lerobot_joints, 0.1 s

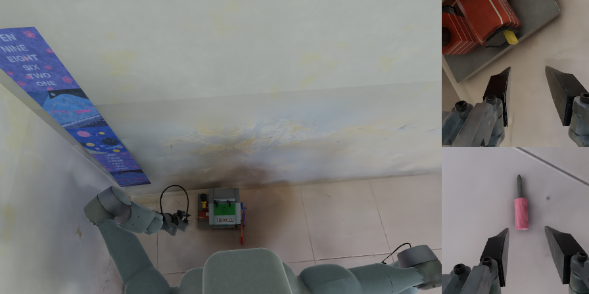R joints -35 13 -96 70 -30 25 13, -72 -522 41, -18 31 -93, 85 53 1, 36. L joints -16 -57 134 -85 -17 -6 -17, 355 195 65, 19 -45 -87, -76 50 -42, 32. Camera 64 36 1572, 41 -3 -91, -8 -100 -1
{"right_j1.pos": -34.7, "right_j2.pos": 12.6, "right_j3.pos": -96.5, "right_j4.pos": 69.7, "right_j5.pos": -29.6, "right_j6.pos": 25.1, "right_j7.pos": 13.4, "right_grip.pos": 35, "left_j1.pos": -16.4, "left_j2.pos": -56.8, "left_j3.pos": 133.6, "left_j4.pos": -85.0, "left_j5.pos": -17.2, "left_j6.pos": -6.4, "left_j7.pos": -17.0, "left_grip.pos": 31}

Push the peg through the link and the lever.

{"right_j1.pos": -36.0, "right_j2.pos": 14.3, "right_j3.pos": -96.8, "right_j4.pos": 68.2, "right_j5.pos": -28.5, "right_j6.pos": 24.5, "right_j7.pos": 14.1, "right_grip.pos": 35, "left_j1.pos": -16.4, "left_j2.pos": -56.8, "left_j3.pos": 133.6, "left_j4.pos": -85.0, "left_j5.pos": -17.2, "left_j6.pos": -6.4, "left_j7.pos": -17.0, "left_grip.pos": 32}
